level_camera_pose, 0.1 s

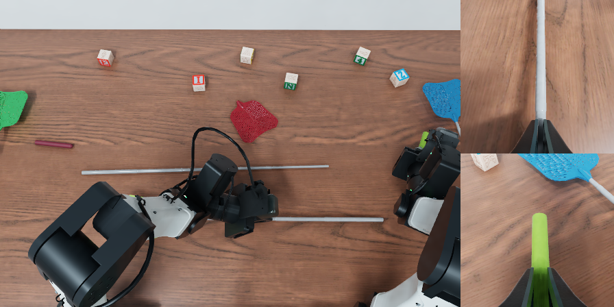R 414 832 368, 35 55 76, 91 1 -42, 12. L 63 854 226, 80 60 -3, 1 -6 -100, 7. Camera 893, -2 91 41, 100 2 0
R604708342535555576591501458012 L516714307580560497501494400007

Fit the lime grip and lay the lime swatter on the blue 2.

R597705340520555581597500476007 L509702310582557497496501400002
